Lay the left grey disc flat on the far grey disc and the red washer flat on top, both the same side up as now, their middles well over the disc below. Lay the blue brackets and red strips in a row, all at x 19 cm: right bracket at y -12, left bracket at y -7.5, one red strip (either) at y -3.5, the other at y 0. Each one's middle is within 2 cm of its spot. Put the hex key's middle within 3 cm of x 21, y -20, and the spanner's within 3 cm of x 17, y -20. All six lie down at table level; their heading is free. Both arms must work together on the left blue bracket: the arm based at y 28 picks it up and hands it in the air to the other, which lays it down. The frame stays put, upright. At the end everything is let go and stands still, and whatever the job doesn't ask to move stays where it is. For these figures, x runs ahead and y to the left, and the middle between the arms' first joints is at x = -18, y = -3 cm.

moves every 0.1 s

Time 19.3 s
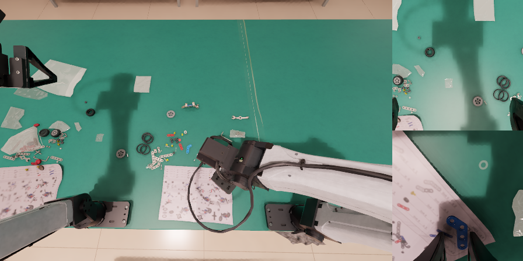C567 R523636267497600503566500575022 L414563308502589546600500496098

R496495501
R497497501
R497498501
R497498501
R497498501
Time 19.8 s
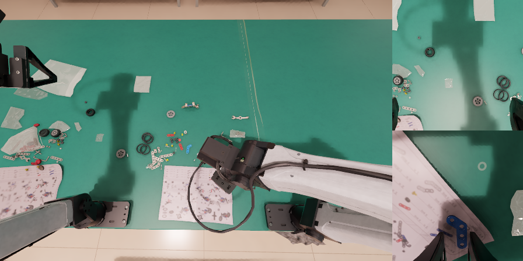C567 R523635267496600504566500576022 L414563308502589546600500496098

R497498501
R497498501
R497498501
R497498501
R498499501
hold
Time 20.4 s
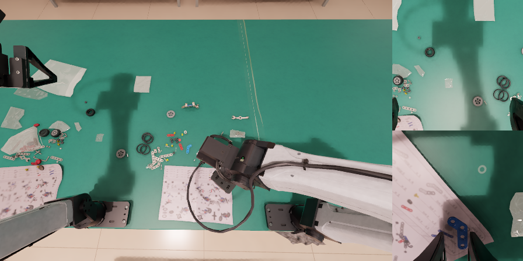C567 R523635268496600504566500576022 L414563308502589546600500496098

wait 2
R502500501500500500494
R505501501499499499494
R504501501
R503501500
hold
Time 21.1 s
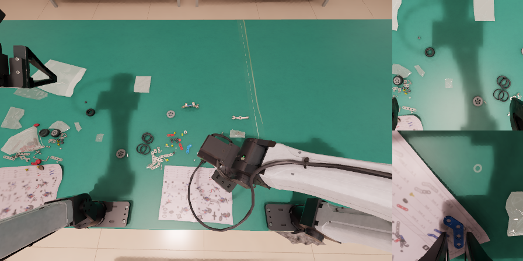C567 R523635268496600504565500576017 L414563308502589546600500496098

hold
hold
hold
hold
hold
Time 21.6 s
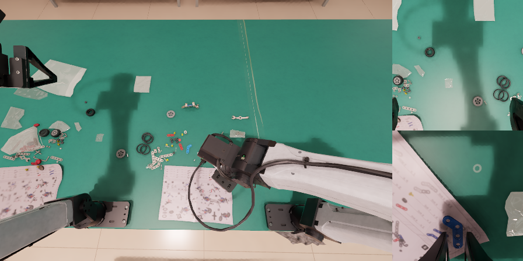C567 R524635268496600504565500576017 L414563308502589546600500496098

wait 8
R502503499500500499500
R503505499499500498500
R503506498499500497500
R504507498498500497500
R504508498498500497500
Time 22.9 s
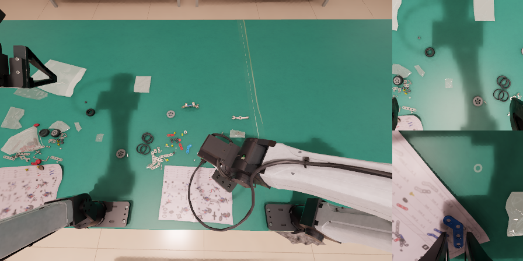C567 R524635268496600503565500576017 L414563308502589546600500496098

R504508498498500496500
R504508498498500496500
R503507498498500497500
R502506499
R502506499
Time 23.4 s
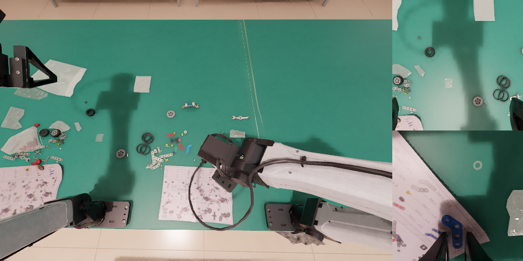C567 R524636268498600502565500576017 L414563308502589546600500496098

R502505499
R501503499
hold
hold
hold
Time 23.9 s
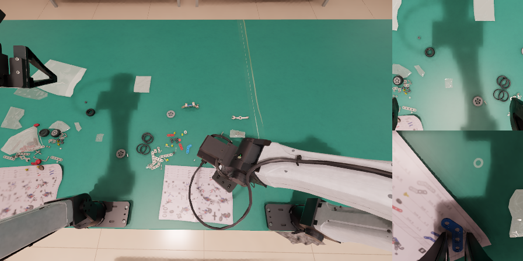C567 R525637268499600502565499576017 L414563308502589546600500496098

hold
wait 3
R500500500500500500490
R500500500500500500490
hold
hold
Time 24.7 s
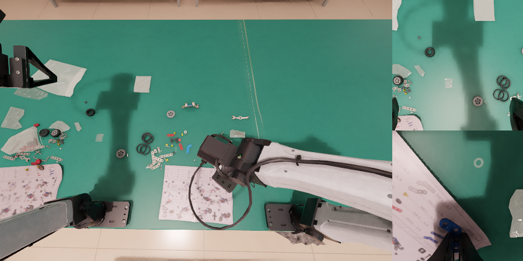C567 R525637268499600502565499576008 L414563308502589546600500496098

hold
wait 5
R500498500
R499495500501500501500
R498491502
R496486502502500503500
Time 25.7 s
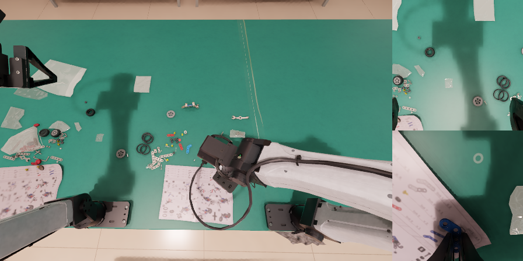C567 R526637267500600501565499576008 L414563308502589546600500496098

R494482504503500505500
R491479506505500507500
R489480507505500507500
R490484506504500506500
R491487505503500504500
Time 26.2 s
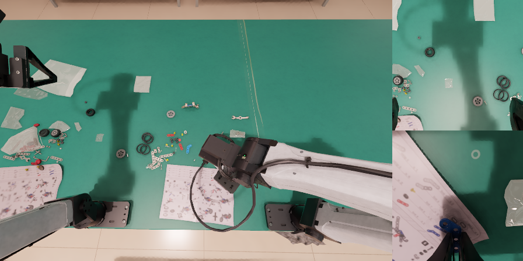C567 R526635267499600502565499576008 L414563308502589546600500496098

R492488505503500504500
R491488506503500505500
R491488506503500505500
R492490505503500504500
R495493503502500502500
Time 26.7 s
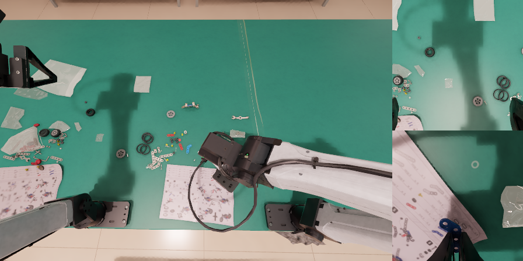C567 R524632268496600504565500576008 L414563308502589546600500496098

R499497501
hold
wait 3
R498494501502500503500
R496488502503500505500
R496487504503502505500
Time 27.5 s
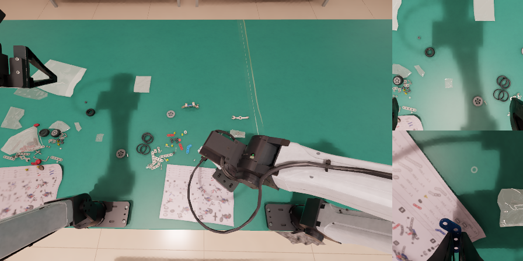C567 R523629269491599506565501576008 L414563308502589546600500496098

R497491506502503504500
R499496524500513502495
R502498541498523501495
R503501563496536500495
R506508573493543499508
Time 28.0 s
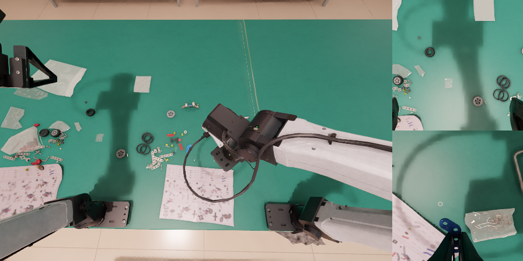C567 R522625285490599510582503557008 L414563308502589546600500496098

R507510580492549499500
R506510582492551500500
R505511580492551500500
R505514577492551500500
R505524559491543499500
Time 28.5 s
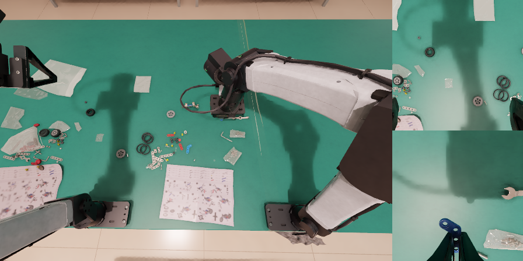C567 R523625320496600508600505496008 L414563308502589546600500496098

R505533543491535497500
R505534518491522497500
R504531505492513497500
R504524499494508497500
R503521499495505498500
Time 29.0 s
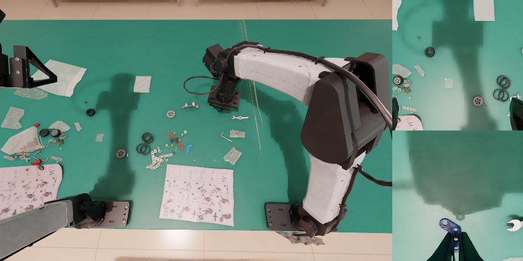C567 R524632328499600502597501474008 L414563308502589546600500496098

R504519498495504498500
R504518498495503498500
R503517498496503498500
R503517498496502498500
R504517498496502499500
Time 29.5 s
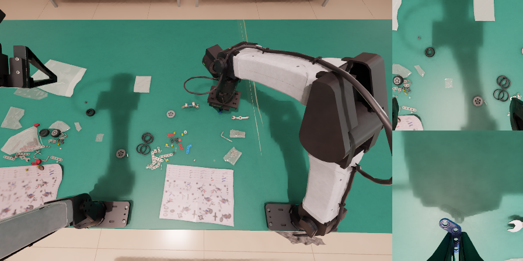C567 R524632328500600501596500473008 L414563308502589546600500496098

R503517498496502499500
R504514498496502499500
R503509498497501499500
R501503500
hold
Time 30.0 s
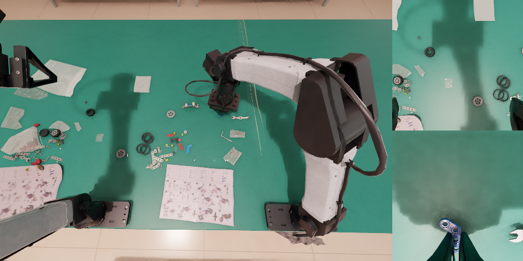C567 R525636327501600497596498471008 L414563308502589546600500496098

hold
hold
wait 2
R500500500500500500515
R500500499500500500515
R500500499500500500508
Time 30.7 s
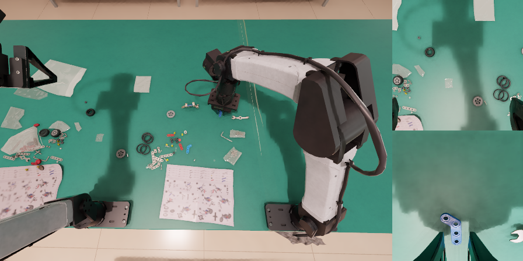C567 R524636328501600498596498471022 L414563308502589546600500496098

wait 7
R500494501502500501500
R499488502503500501500
R494478499505498502500
R488468498508496504500
R473468486508489505500
R462471473507483504500
R448480458505475503488
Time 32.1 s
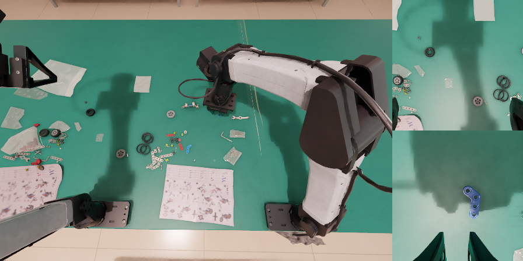C567 R517631323498600502598502480019 L414563308502589546600500496098

R443488450504470501488
R442489448503468501500
R442488449504467502505
R445487453504469503505
R447487457504470503500
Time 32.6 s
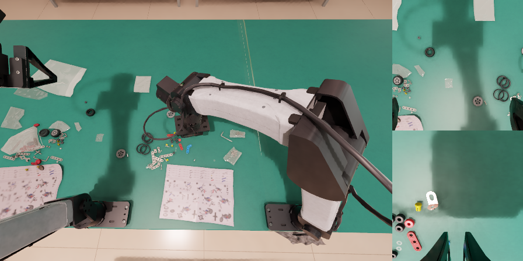C567 R494631301497600502598502521015 L414563308502589546600500496098

R458492469503477502500
R469501478501482500500
R485512487499489497500
R496517493498494496500
R498509497499496498500
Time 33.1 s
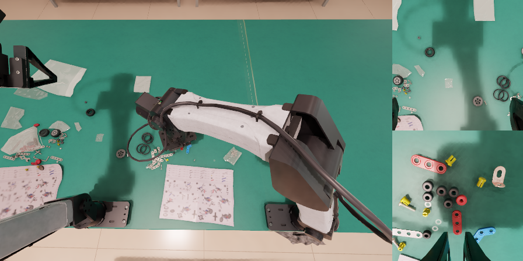C567 R485632294497600501593502536015 L414563308502589546600500496098

R496502498500496499500
R496500498500496500500
R495500499501497500500
R495500499501497500500
R496500499501497500500
R497500499
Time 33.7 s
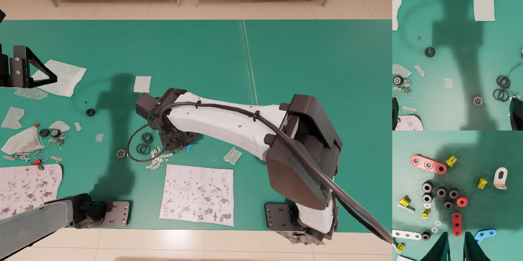C567 R485633294498600501593502538015 L414563308502589546600500496098

R497500499
R497499499
R498500499
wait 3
R502505498499500499500
R503509496498501498500
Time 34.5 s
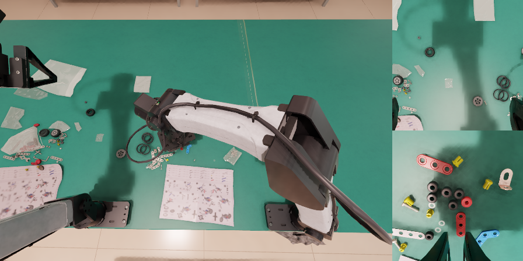C567 R485633293498600501592502539015 L414563308502589546600500496098

R504513495498501497500
R505515494497501496500
R506513495498501496500
R505511496498501497500
R504508497
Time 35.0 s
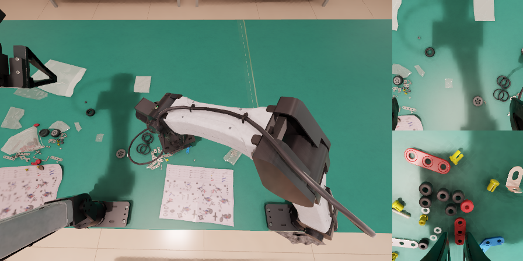C567 R485637292501600499592500539015 L414563308502589546600500496098

R504506497
R505505497
R505505497
R505505497
R505505497
R505505497
R504504497
R502503499
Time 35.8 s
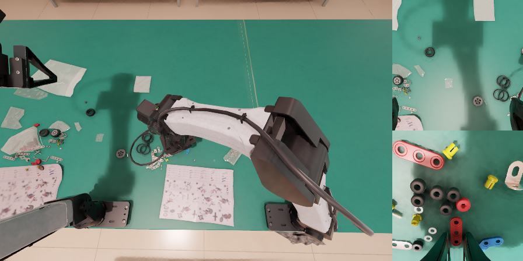C567 R486638292502600498592499539015 L414563308502589546600500496098

hold
hold
R501501500500501500492
R501501500500501500492
R502501500
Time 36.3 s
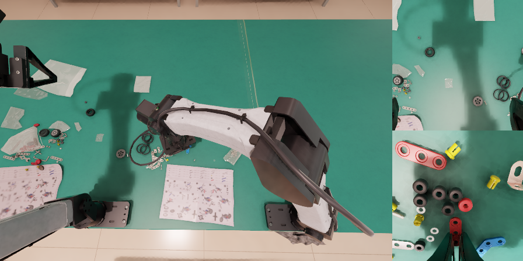C567 R486638292502600498592499539008 L414563308502589546600500496098

R502501500
R502501500
R502501500
R502501500
R502501500
R502501500
R502501499
R500494500501500501500
R499488501502500502500
R500476508503502505500
R501464515505503507500
R509462529505508507495
R517462544505514507495
